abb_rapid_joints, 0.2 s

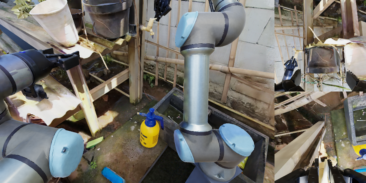R joints 63 -54 25 -61 -70 -126, 720 -414 736, 14 30 -94, -97 -15 -19, 17. L joints 50 -126 139 -183 -88 3, 408 149 758, 78 -60 -19, 62 79 5, 88. Camera -86 138 961, 68 -35 -65, -46 -89 0
T_ROB_R: MoveAbsJ [63.4,-53.7,24.7,-61.0,-70.3,-126.0], vmax, fine, tool0;
T_ROB_R: g_MoveTo 17.5;
T_ROB_L: MoveAbsJ [50.3,-125.9,139.1,-182.8,-88.5,2.8], vmax, fine, tool0;
T_ROB_L: g_MoveTo 87.6;

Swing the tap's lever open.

T_ROB_R: MoveAbsJ [63.2,-55.0,27.0,-62.4,-70.1,-123.4], vmax, fine, tool0;
T_ROB_R: g_MoveTo 17.7;
